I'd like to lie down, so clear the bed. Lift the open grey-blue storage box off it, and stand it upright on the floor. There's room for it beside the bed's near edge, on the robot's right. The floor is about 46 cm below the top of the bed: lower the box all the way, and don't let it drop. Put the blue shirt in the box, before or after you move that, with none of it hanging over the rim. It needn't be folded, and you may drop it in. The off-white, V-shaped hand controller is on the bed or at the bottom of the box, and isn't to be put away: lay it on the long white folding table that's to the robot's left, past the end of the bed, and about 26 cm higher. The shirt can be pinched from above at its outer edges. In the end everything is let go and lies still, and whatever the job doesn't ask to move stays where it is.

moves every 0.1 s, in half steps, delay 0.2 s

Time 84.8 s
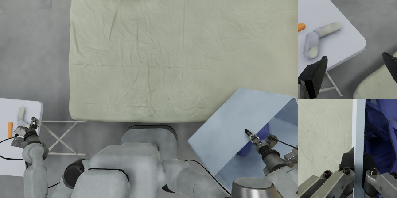C583 R605736217488588547563543435006e549607188 L283737227436563544556500583074e349681105

R521490450504516498495
R527492434503520496495
R521492450501514497495
R520492453503514496495
R521494446503518496495
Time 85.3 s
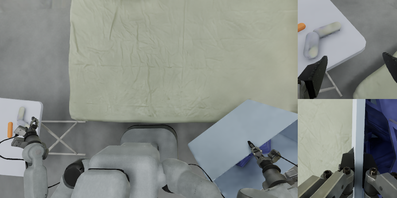C583 R608737203494588548555543428006e550606182 L283737227436563544556500583074e349681105

R522498430501522497495
R517496448499516498495e495498467
R517496452501516497495e494496463
R519494447505520496495
R520498431503524496495
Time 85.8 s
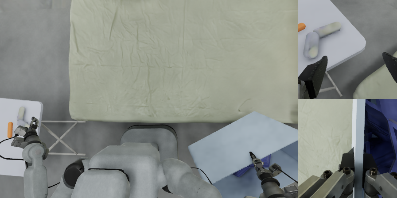C583 R611739188501588547542542420006e552607176 L283737227436563544556500583074e349681105

R515498447499518498495
R514500449499518498495
R517500443503522496495e493500457
R517506428501524497495e491502444
R513500448501518497495
